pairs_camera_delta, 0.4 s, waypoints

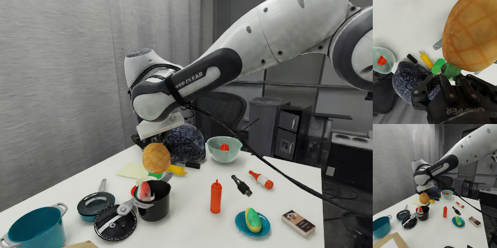R -114 92 722, 2 79 61, -87 31 -38, 23. Camera 487, -1 -95 -32

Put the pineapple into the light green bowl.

position x=+12 y=-1 z=-10 rotation rx=-1.3 ry=-0.4 rz=-1.9 grip=-23
